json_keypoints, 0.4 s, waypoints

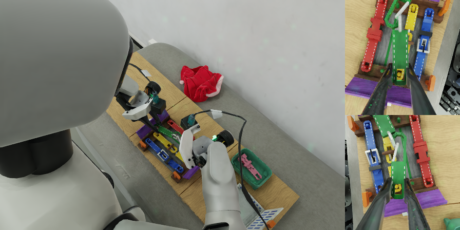R 271 -46 126, 13 60 -79, 97 -23 -2, 17. L 262 61 119, 13 -61 -78, -97 -22 1, 17. Camera 22 -224 755, 40 38 -84, 69 -73 0
{"right": {"points": [255.8, -117.4, 220.5, 253.5, -41.5, 125.8, 289.1, -50.0, 125.2]}, "left": {"points": [245.6, 134.3, 213.1, 243.5, 56.9, 119.5, 280.1, 65.2, 119.3]}}

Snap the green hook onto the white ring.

{"right": {"points": [259.7, -119.2, 220.5, 263.5, -46.1, 124.9, 283.0, -50.2, 124.6]}, "left": {"points": [253.0, 137.7, 214.5, 258.8, 63.1, 120.2, 278.4, 67.2, 120.3]}}
